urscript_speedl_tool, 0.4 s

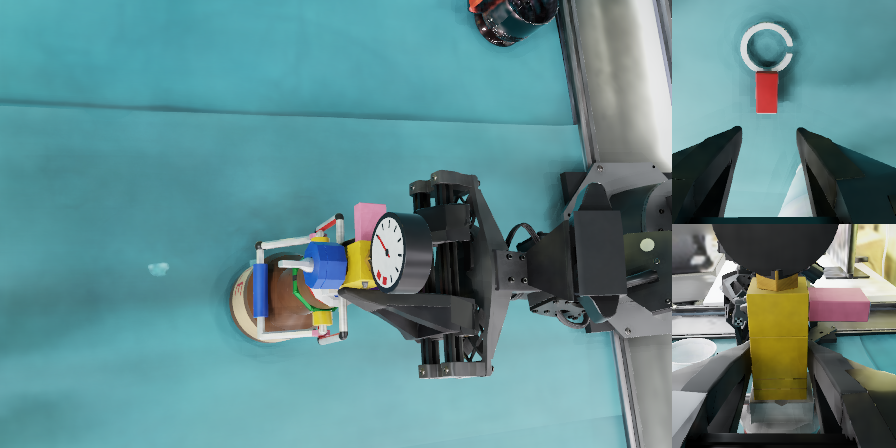R 210 484 93, -99 -10 -3, -3 1 100, 26. L -106 639 16, 6 100 -6, 97 -4 25, 29. Camera 696, 36 90 23, 93 -37 0

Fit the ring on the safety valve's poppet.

speedl(in_tool([0.000, 0.000, 0.000, 0.00, 0.00, 0.00]), a=5) # right
rq_move(255) # right
speedl(in_tool([0.000, -0.001, -0.006, 0.01, 0.01, 0.00]), a=5) # left
rq_move(150) # left
